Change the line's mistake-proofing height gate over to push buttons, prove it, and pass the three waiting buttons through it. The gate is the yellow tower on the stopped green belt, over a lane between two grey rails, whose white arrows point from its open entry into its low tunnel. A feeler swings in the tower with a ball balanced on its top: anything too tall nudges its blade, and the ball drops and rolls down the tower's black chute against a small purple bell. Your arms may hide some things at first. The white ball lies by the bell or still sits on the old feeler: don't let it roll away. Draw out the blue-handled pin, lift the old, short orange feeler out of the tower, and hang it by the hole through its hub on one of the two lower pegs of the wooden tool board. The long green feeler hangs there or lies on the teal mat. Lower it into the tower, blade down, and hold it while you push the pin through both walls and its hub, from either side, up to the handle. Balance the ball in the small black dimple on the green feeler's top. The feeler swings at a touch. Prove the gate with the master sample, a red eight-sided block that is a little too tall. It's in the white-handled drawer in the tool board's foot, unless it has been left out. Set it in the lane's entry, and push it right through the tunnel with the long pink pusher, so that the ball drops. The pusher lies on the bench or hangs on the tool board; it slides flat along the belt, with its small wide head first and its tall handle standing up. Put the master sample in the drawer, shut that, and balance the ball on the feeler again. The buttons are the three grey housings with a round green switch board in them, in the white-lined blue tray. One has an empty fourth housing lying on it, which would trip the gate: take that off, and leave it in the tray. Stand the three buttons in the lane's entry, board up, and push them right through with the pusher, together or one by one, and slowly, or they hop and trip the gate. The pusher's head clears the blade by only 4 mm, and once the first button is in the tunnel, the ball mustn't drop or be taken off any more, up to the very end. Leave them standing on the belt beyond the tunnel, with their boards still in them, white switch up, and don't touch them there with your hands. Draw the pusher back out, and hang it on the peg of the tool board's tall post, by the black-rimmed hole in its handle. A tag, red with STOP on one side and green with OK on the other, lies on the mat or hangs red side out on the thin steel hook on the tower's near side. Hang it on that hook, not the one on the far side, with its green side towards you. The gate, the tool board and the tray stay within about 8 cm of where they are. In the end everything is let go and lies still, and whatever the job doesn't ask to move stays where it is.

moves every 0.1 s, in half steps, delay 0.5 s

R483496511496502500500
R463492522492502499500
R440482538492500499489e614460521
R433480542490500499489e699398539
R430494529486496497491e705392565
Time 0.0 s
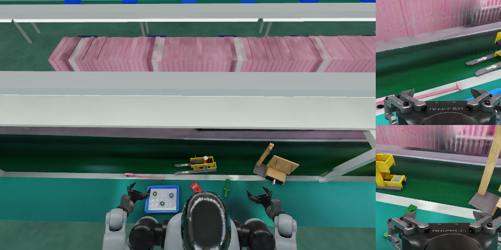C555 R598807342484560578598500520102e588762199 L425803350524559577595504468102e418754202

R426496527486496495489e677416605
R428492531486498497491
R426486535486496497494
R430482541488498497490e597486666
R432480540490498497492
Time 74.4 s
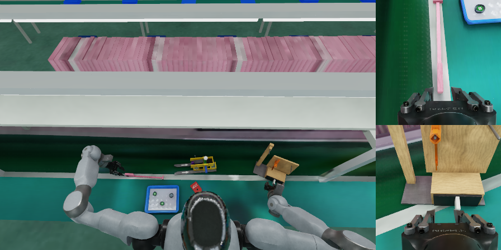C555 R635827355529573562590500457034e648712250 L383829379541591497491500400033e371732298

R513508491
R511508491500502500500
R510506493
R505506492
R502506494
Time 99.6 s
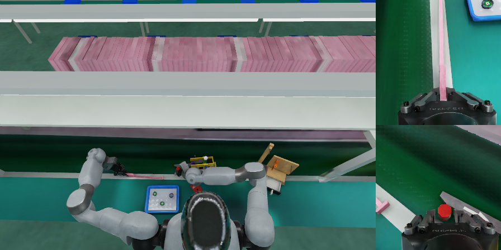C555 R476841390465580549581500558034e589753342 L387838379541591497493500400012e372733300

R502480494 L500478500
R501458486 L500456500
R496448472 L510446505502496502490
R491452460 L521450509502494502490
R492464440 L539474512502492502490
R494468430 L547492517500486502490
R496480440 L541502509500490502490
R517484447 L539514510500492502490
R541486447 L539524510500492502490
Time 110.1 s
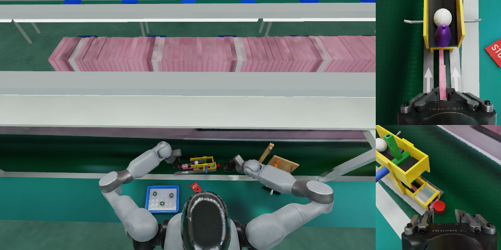C555 R557831391458580543572500569039e642724303 L486836390535593503506500400012e395748328

hold
hold
hold
hold
hold
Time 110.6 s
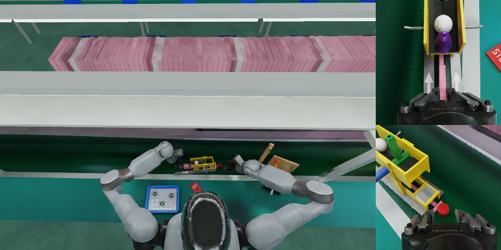C555 R557831391458580543572500569039e642724303 L488836391535594503506501400012e396747330

hold
L496500498
L490500497
L486500497
L486500497
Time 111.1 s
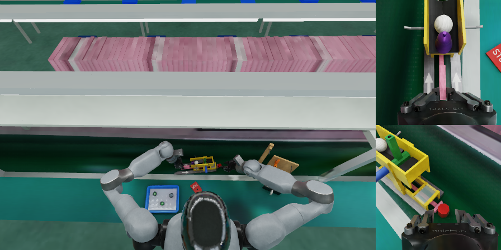C555 R557831391458580543572500569039e642724303 L488836391535594503506501400012e396747330

L484500497
L482500495e490482499
L464500494e482476493
L448498497500502502490
L436498496
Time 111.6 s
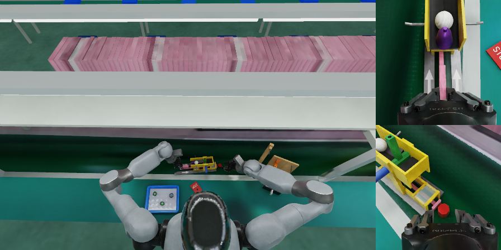C555 R557831391458580543572500569039e642724303 L485836391535594503507501400012e394746328

L436498496500500504490
L434500496
L435500494500502504490
L429502493
L424502495
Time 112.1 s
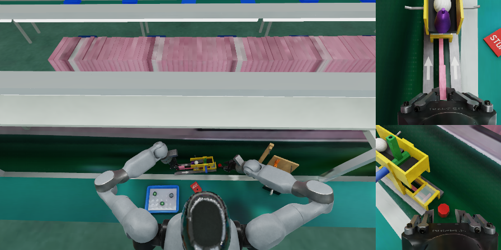C555 R557831391458580543572500569039e642724303 L474836390535594502506500400012e389742325

L450502497500498502490
L450504497
L439504494
L428504495
L430504497
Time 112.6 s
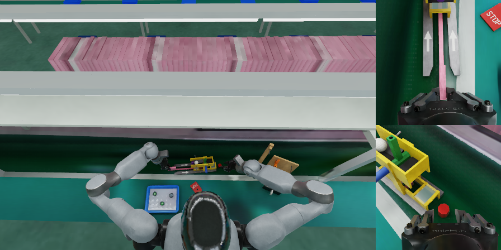C555 R557831391458580543572500569039e642724303 L459836389533594502505500400012e383738319

L428504495
L430504495
L430504495
L427504493
L428504495
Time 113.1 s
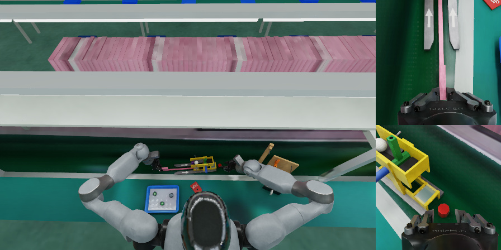C555 R557831391458580543572500569039e642724303 L444837388533594502506500400012e378734312

L430504495e490502477
L425504493e490504477
L428504497
L432502498
L440502496
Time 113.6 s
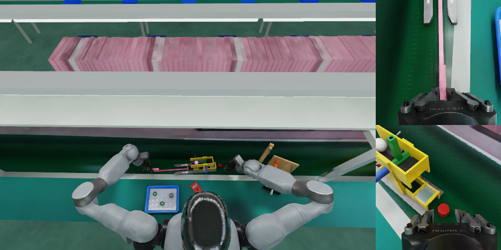C555 R557831391458580543572500569039e642724303 L427837387533594502506500400012e374732306

L444502496
L456502497
L470500498
L474500498
L476500498
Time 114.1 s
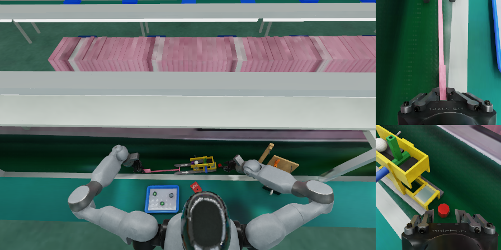C555 R557831391458580543572500569039e642724303 L413838385533594502506500400012e373731303

L476500498
L480500497
L482500497
L484500497
L484500499
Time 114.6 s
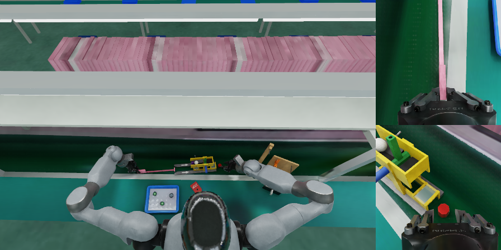C555 R557831391458580543572500569039e642724303 L406838385533595502506500400012e372731301

L484500499
L488500499
L492500499
L494500498
L494500498
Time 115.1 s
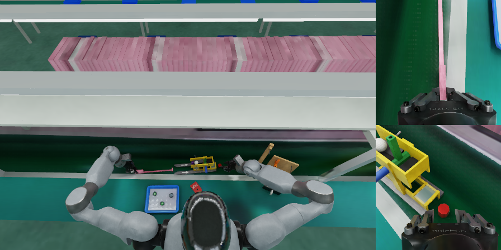C555 R557831391458580543572500569039e642724303 L402838385533595502506500400012e372730301

L496500498
L496500498
L496500498
L496500498
L496500498
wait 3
R492510507500494500500
R487520513500486500500
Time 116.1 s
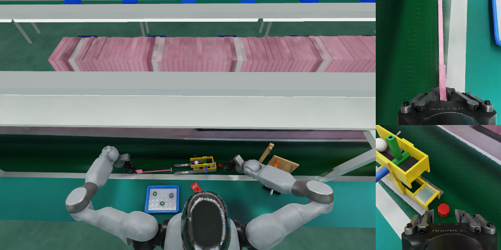C555 R557831391458580543572500569039e642724304 L401838385533595502506500400012e372730301

R489530511500484498500
R496532506500490498500
R496528502498492500500
R498522500498494500500
R502518502
R502516498
R502516496
